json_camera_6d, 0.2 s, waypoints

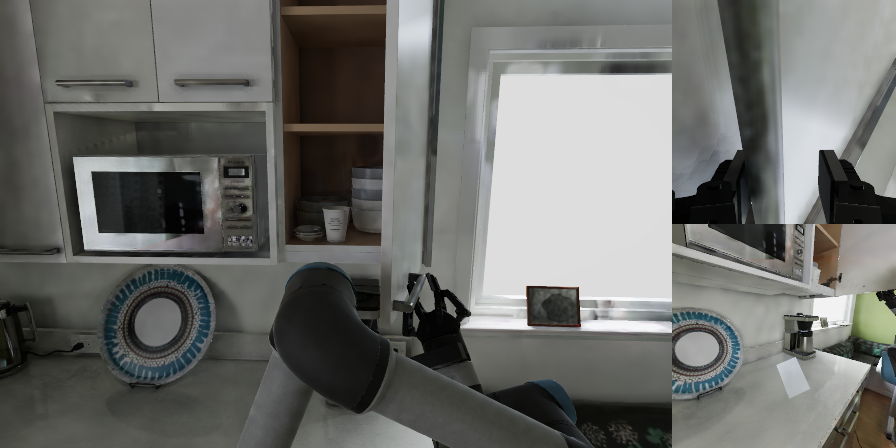R 172 123 748, -21 -85 49, 82 -43 -39, 32. Camera 803, 0 -98 -19
{"arm": {"position": [0.172, 0.123, 0.748], "rotation": [-0.537, -0.314, -0.783, 0.816, -0.429, -0.388], "gripper": 0.032}}

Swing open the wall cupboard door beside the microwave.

{"arm": {"position": [0.184, 0.123, 0.744], "rotation": [-0.501, -0.310, -0.808, 0.830, -0.436, -0.348], "gripper": 0.032}}
